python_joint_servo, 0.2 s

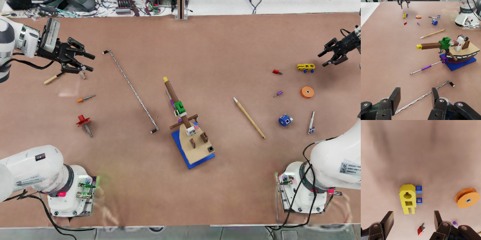R joints -20 47 -12 -79 33 97 49, 589 -733 83, -14 55 -83, -99 -2 16, 63. L joints 21 -24 -16 -142 -58 102 119, 406 361 346, 1 -77 -63, -100 -1 1, 48. Camera -85 18 1042, 34 0 -94, -1 -100 -1
right.servo_j([-0.356, 0.815, -0.217, -1.383, 0.579, 1.697, 0.851])
right.gripper.move(0.063)
left.servo_j([0.370, -0.415, -0.285, -2.482, -1.013, 1.786, 2.083])
left.gripper.move(0.048)

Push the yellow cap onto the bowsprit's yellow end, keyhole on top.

right.servo_j([-0.422, 0.911, -0.174, -1.251, 0.637, 1.614, 0.842])
right.gripper.move(0.062)
